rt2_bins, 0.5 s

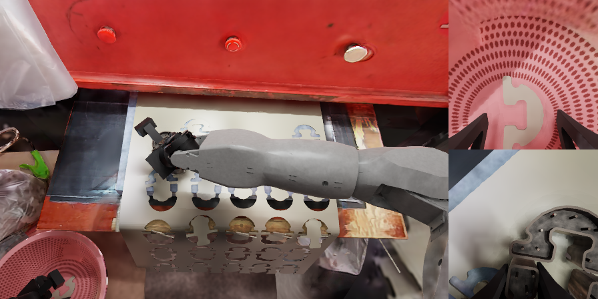R 584 150 65, 34 34 -88, 69 -72 -1, 26. L 287 481 -219, 27 -33 -90, -77 -64 0, 64. Camera 259 58 769, 44 -10 -89, -8 -99 7

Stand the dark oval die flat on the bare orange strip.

0 127 126 137 126 131 128 255 128 128 128 128 128 128 71
